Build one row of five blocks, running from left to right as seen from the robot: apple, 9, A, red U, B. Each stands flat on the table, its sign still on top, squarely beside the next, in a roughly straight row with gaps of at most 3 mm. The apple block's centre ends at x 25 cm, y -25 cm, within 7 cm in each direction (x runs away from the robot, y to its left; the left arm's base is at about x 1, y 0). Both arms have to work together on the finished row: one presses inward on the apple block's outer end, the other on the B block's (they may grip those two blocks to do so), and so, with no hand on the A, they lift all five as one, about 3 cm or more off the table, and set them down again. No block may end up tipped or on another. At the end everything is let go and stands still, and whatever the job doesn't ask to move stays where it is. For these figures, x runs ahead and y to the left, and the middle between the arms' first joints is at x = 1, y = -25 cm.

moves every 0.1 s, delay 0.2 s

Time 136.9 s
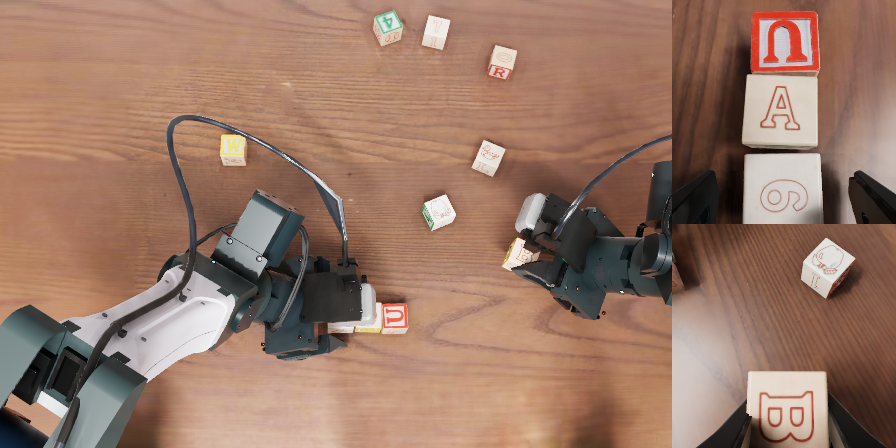C571 R556707306442577526542501591029 L505721292563578497502495400060

L519446529507492497500
L523464536503487499500
L520482532499486501500
L519495532496484503500
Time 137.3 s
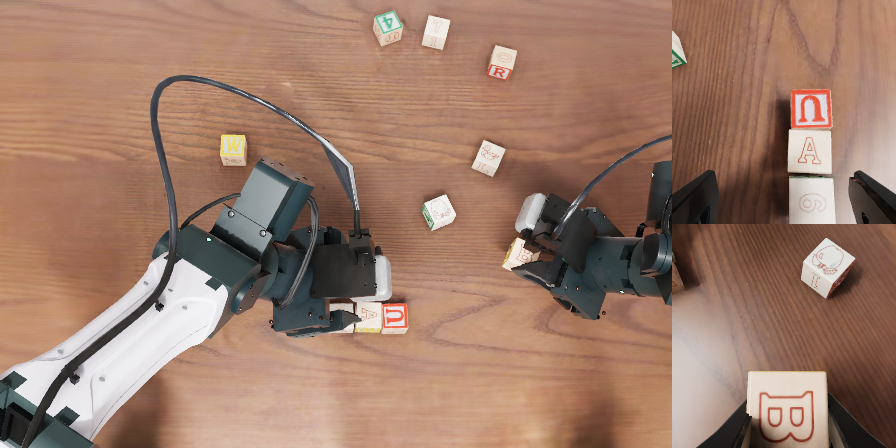C571 R556707306442577526542501591029 L510704298565575504504502400060

L520500534496483504500
L520500536497484504500
L521497538498483503500
L522494540499483502500
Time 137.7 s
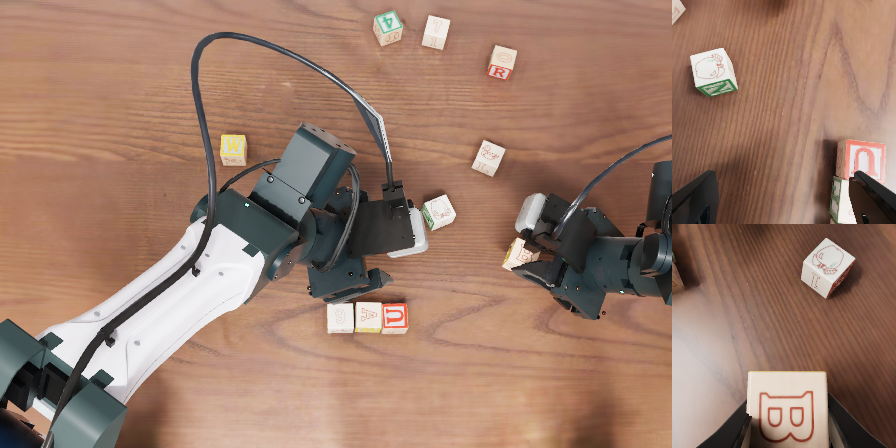C571 R556707306442577526542501591029 L516702307563577509515499401060

L517494532500485502500
L515495529500486502500
L515496529499486502500
L516499529500489501500
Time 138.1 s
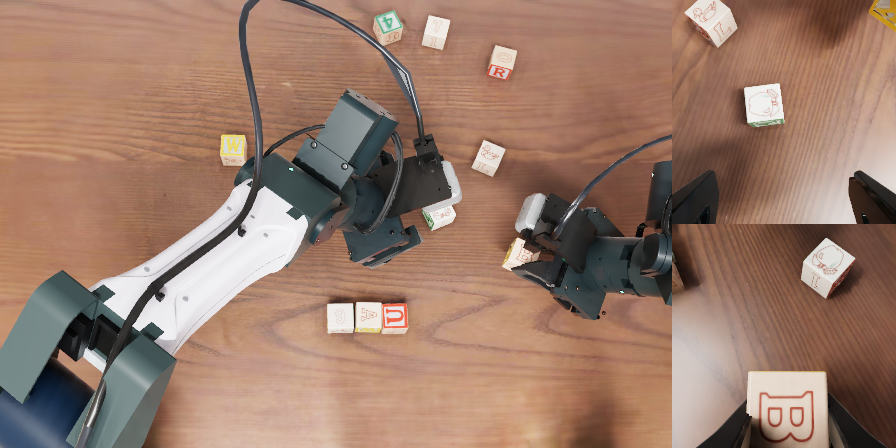C571 R556707306442577526542501591029 L524702318558579517530499405060

L515502525500491501500
L510509514500494501500
L507512506500495501500
L504513503500497501500
